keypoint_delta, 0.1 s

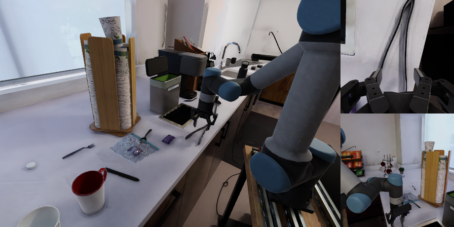R 204 468 730, 0 100 0, 91 0 -42, 57. Camera 536, 4 48 87, 100 -8 0

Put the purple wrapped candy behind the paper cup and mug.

R410482454496501507505501494
